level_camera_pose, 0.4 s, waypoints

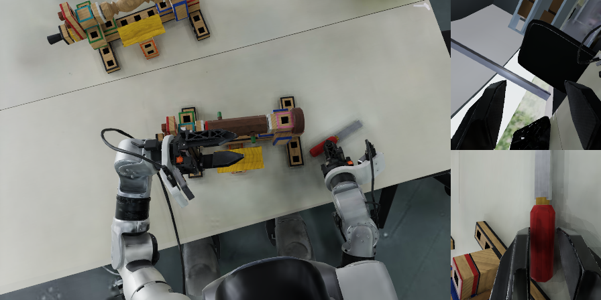R 229 815 145, -3 66 75, 38 70 -60, 20. L 13 588 101, 97 -22 7, 23 88 -42, 50. Camera 834, 0 99 17, 100 0 0
R557704286497566575538570440020 L503647275597478507523588458050

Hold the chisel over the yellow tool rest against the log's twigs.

R557704286498566575538570440000
